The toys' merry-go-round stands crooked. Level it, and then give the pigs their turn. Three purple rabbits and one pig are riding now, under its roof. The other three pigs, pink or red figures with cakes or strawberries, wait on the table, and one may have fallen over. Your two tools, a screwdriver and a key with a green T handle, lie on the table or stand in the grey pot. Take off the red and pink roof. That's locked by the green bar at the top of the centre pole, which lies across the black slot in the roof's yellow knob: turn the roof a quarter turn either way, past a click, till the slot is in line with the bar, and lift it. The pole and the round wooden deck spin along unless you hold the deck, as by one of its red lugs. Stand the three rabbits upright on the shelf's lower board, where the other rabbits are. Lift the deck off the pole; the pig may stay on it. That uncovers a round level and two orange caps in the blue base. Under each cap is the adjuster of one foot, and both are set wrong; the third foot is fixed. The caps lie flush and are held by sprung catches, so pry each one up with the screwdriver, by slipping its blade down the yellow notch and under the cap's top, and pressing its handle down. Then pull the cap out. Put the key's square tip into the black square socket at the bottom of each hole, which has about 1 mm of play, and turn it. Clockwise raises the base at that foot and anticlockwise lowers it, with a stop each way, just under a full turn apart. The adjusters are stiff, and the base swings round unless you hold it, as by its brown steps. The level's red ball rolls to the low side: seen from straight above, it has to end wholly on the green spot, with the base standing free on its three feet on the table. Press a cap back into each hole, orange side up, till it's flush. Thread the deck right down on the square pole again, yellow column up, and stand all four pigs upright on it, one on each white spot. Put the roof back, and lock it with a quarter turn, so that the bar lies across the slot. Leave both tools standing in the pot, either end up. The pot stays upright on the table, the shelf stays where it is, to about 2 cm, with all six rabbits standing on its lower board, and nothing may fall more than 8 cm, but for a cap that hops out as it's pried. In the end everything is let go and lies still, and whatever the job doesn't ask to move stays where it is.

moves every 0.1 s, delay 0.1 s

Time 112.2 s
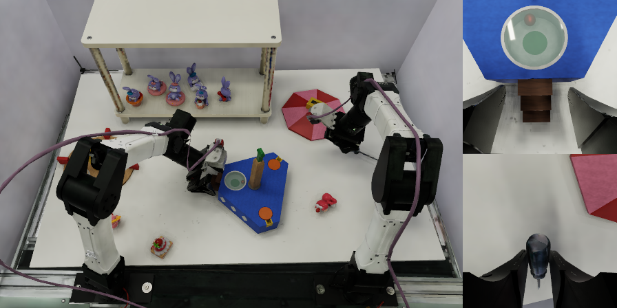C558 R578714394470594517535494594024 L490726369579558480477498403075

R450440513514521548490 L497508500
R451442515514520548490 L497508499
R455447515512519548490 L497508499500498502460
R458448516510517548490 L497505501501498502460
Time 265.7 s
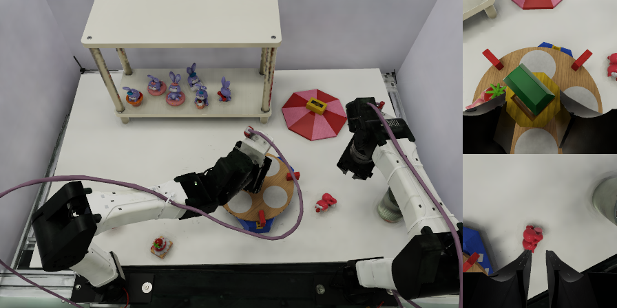C558 R579698362523591535582502443017 L517697364555540573580499440040

L498502500
L498502501
L498502501
L499502501
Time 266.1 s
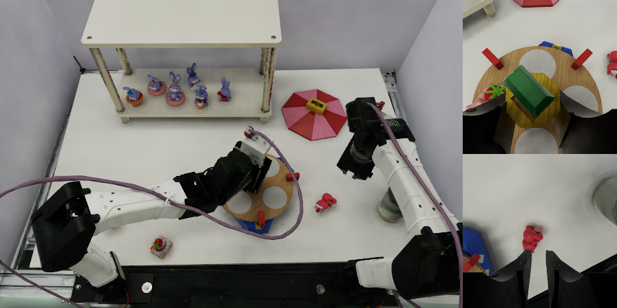C558 R579698362523591535582502443017 L517697364555541572580499440040

L499502500
L499502500
L499502500
L499502501500500501518
L499502501500500501518
L501499501501500499514
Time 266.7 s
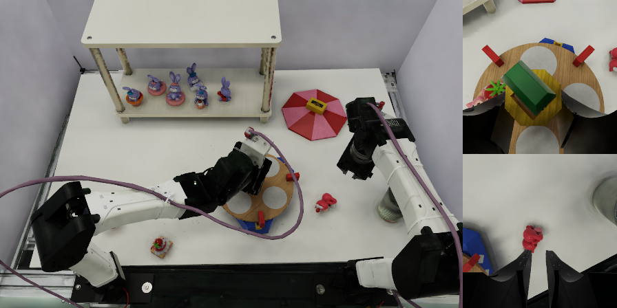C558 R579698362523591535582502443017 L515700362553546571580502439057

L506491503503500495500
L508489504503500494500
L507489505503500494500
L507489505503500494500
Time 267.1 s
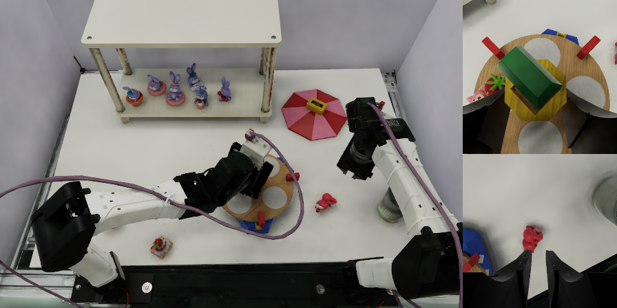C558 R579698362523591535582502443017 L515700362553546571580502439058

L497488494502499496500
L485489482500498499500
R495504498507510494514 L473486471499497501505
R491508497514520489514 L465481465499496500505
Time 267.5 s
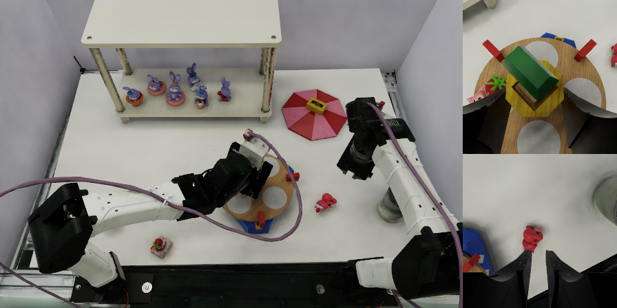C558 R579699362524590535581501441019 L513698359554544571579501439059

R482515490520525484529 L455488472497491501507
R476515487526526483520 L447502481495487502500
R477518488529524483525 L429519489491481505507
R479520488530523483513 L415529490489477507500
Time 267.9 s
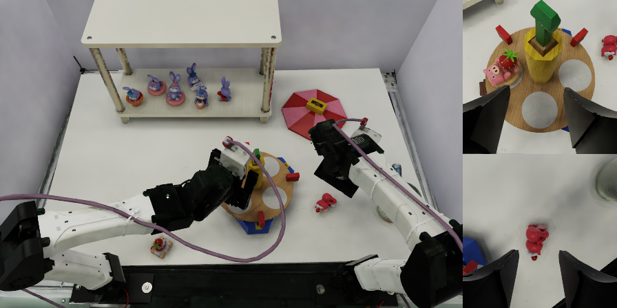C558 R569707356543580542572498431051 L502692351552543574583497444066

R485522490526519484509 L403531491488474507508
R489523490522516484500 L400527492489472507505
R496517490516511486500 L400529490489472507508
R500510491511506488500 L402532487488472507505
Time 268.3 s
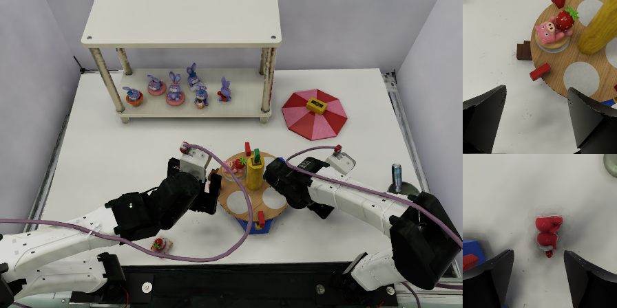C558 R561717352559564549563501423060 L476696350534550580593494465075

R505501494507503492500 L401536483487472508508
R508495496505502494500 L402535479487471509505
R510493497503501494500 L405532475487470509500
R509493497501500494500 L408530471486470509500
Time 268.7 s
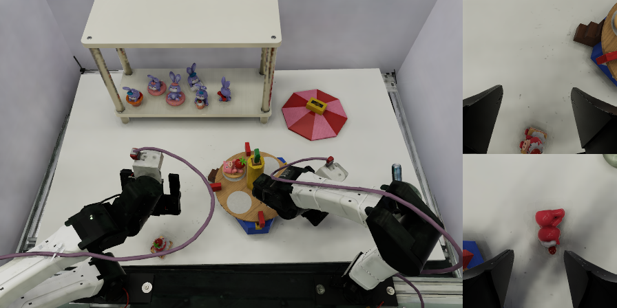C558 R560718351562560550560504420060 L449702347510556582599493493082

R509493496500499494500 L417528469487471508500
R509494496500499493500 L427527468488472507500
R508495496499499494500 L446531469489478505500
R505496497499499496500 L458532473490481503500
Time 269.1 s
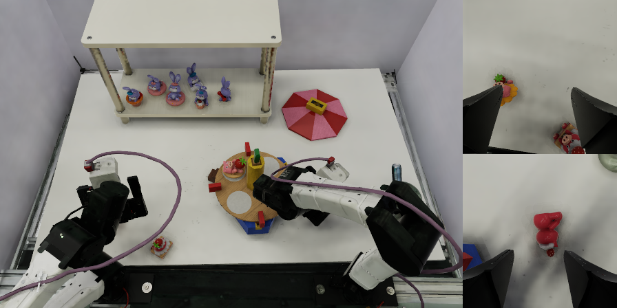C558 R561717351564558551561503421060 L427706341483559579597495524082

R504498498 L471529478491486502500
L480525483492490502500
L489517488494495502500
L494513490495497501500
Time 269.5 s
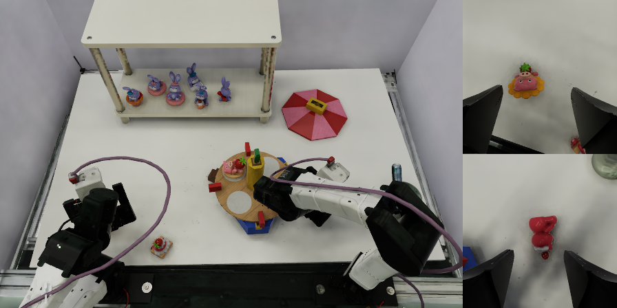C558 R562717350565557550561500421060 L420712338474561575593496536082

L495509491495498501500
L495509492495498501500
L495509492495498501500
L496508492495498501500
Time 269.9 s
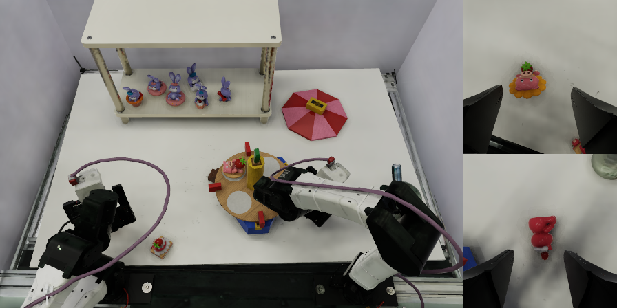C558 R562717350565557550561500421060 L420712338473561574593496537082

L497508493495499501500
L498505495497499501500
L499504497
L499502498
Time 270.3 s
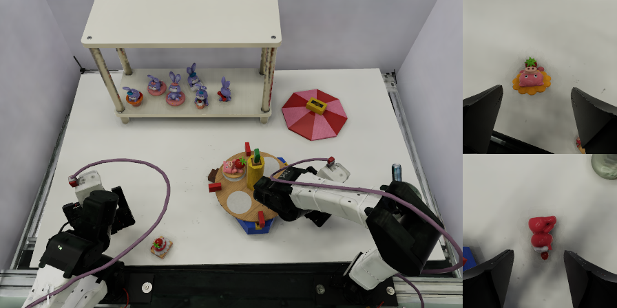C558 R562717350565557550561500421060 L419714336472564572593498538082

hold
hold
L499498501
L499498501
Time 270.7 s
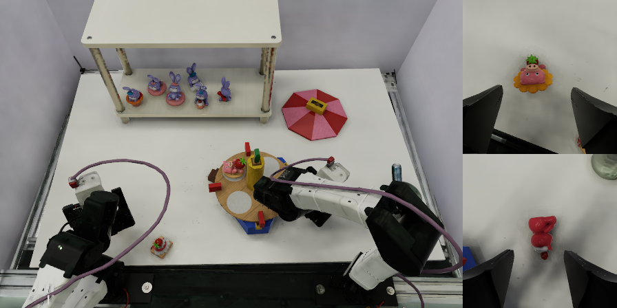C558 R562717350565557551561500421060 L419714335472564571592498538082

L499498501
L499498501
hold
hold
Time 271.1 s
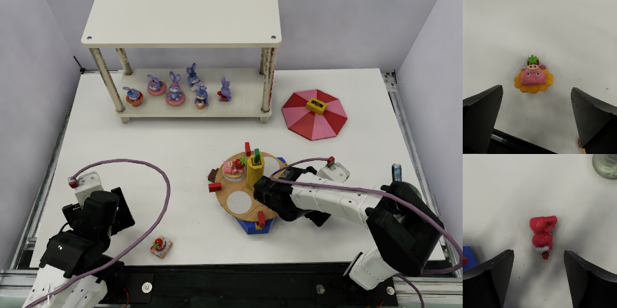C558 R562717351565557551561501421060 L419714335471564571592499539082

hold
hold
R498507505501494501506 L501505509499504498500
R497514511502488502506 L501511516498508496500
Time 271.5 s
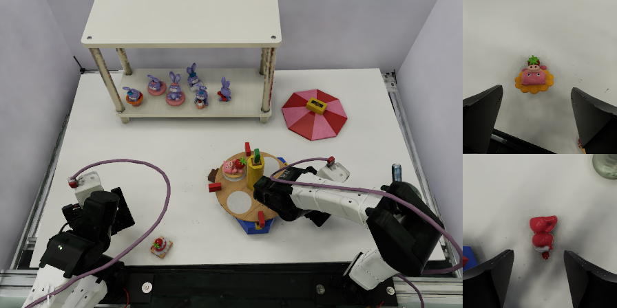C558 R562717351564557551562501421061 L419714336471564571592499538082

R501519513503486502509 L497521519498506496500
R503519516504486502505 L497528520498506497500
R506518519505491501500 L502526516498507498500
R507519520504494500500 L503522512499506499500
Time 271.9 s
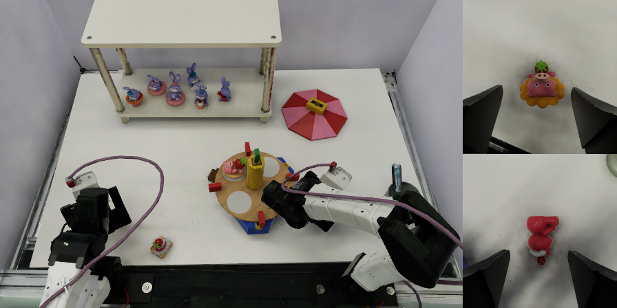C558 R565724351557559558571502429069 L415723338471569566591500541082

R507516516503497499500 L503510510501504499500
R508513511502499498500 L503503508503504499500
R505506508502500497500 L503498508503503499500
R502502507502500498500 L503498507503503499500
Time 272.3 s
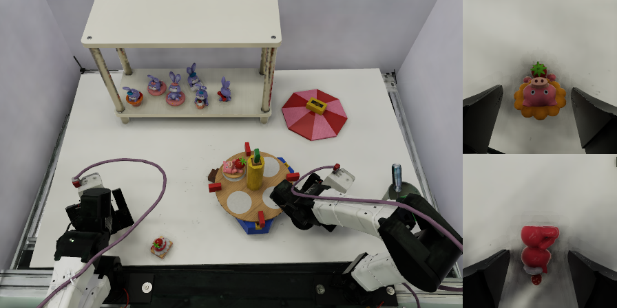C558 R568729353556559558572501430069 L415726339471570565592501540082

R500500507 L503499506502503498500
R501500506 L503500505502503498500
R501500505 L503500504501502499460
R501500504 L503500502501502499460
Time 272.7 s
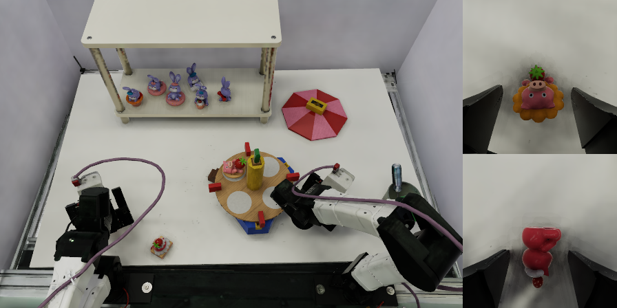C558 R568729354556559559572502430069 L415726340473569567592499539072

R502500504 L502500501500502500460
R501499503 L501501500500501500467
R500499502 L501501500500501500472
R500499501 L501501499500500500483
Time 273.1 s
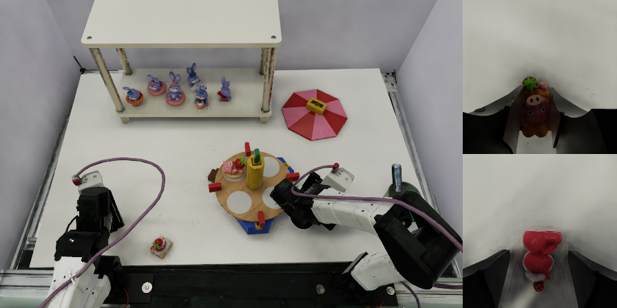C558 R568729355557557559572501430069 L416725340474569568593498538029

L500501498499500500484
L500501498499499500484
L499501498
R499500500500500500460 L499501498
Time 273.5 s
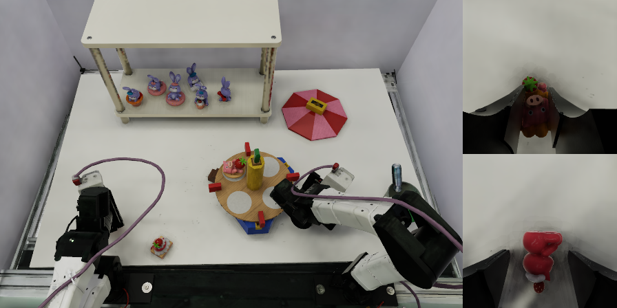C558 R568729355557557559572501430069 L416725341474569568593499537029

R499499500500500500460 L499501498
R499500500500500500460 L499501498
R500499500500500500479 L499501498
R500500500500500500480 L499501498
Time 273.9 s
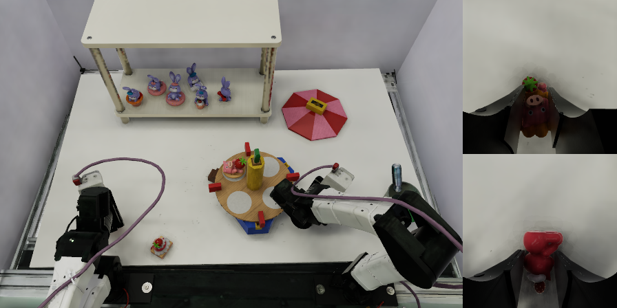C558 R568729355557557559572501430034 L416725341474569568593499537029

R500499500500500500480 L499501498
L499501498
L499501498
hold
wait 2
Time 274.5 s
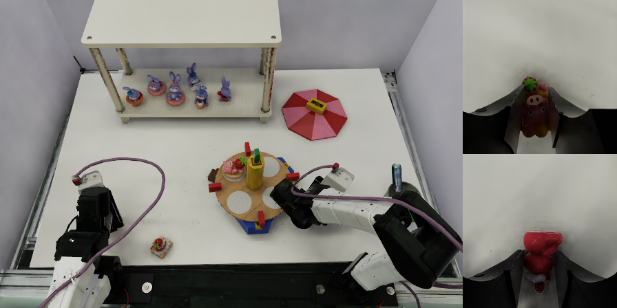C558 R569729355557557559572501430034 L416725340473569568592498538028

hold
hold
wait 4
R502490497498500499490 L500501499499500500514
R504479492495500498490
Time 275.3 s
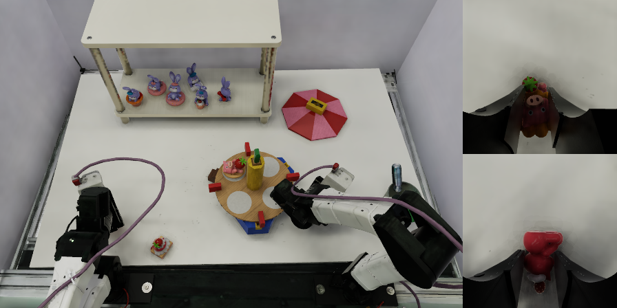C558 R569729354558557559572500430034 L416725340473569568592498538029

R500472492491500502490 L500501499499501500505
R496471491489501508490 L501498504502501500494
R490473489482502517490 L501495507504501500500
R486475486475503525490 L501495507504501500505
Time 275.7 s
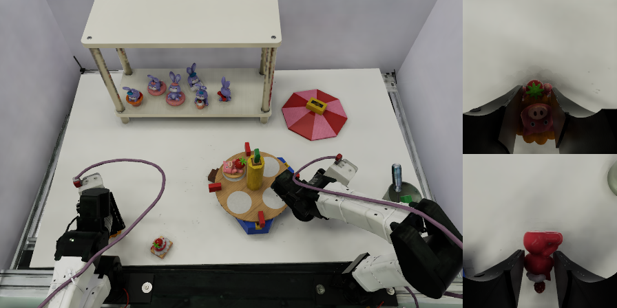C558 R568718355555562556570502429034 L416727338473571565592500538035

R480471486472504531490 L501495507504501500511
R475467485471504534490 L501495507504501500510
R471466485471503536490 L501496506504501500511
R468467485471503538490 L501497505503500500507
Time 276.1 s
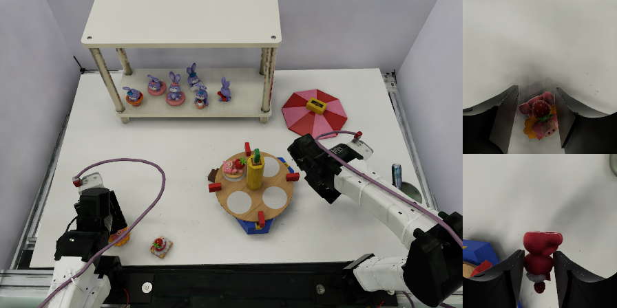C558 R564705357538584539562509422034 L416726339473570566592499538047

R465471488470502539490 L501498503502500500511
R462472491471502540490 L500500501501500500506
R457474498473501542490 L500500499500500500512
R454475504475502544490 L499501499500500500509
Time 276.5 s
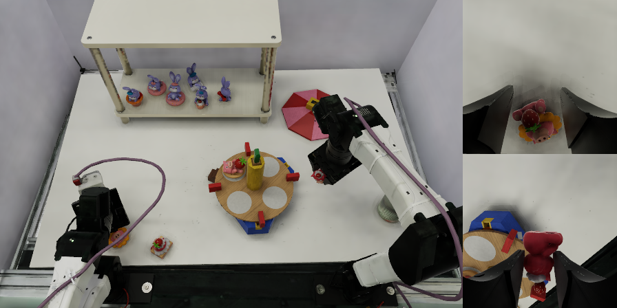C558 R559696359513597521553511416034 L416726340474569568593499538058

R450480512475502546490 L500501499499500500515
R447482519476503547490 L500501499499500500510
R443488525476503547490 L500501499499500500515
R440492528477504548490 L500501499499500500509
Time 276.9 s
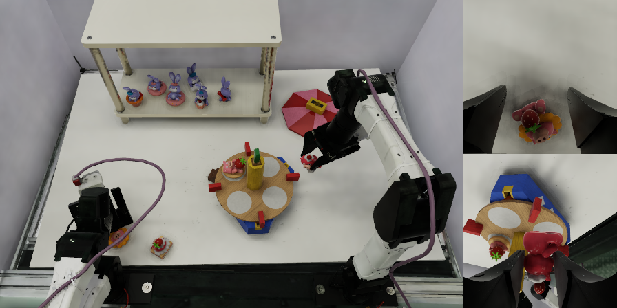C558 R548693367475597498543509410033 L416726340474568568593498538077

R440497525478504546490 L500501499499500500506
R441499523479505543490
R448500517482505538490
R454500515486505533490
